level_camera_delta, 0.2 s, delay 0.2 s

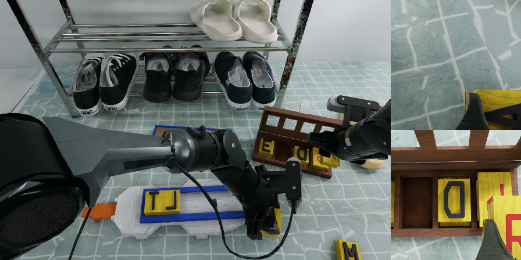R 312 433 346, 16 87 47, 95 0 -32, 36. L 156 473 209, 56 82 -13, -26 3 -97, 47. Camera 527, 0 72 69, 100 0 0

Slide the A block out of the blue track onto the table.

R500500500500500500490 L504511483498510500489
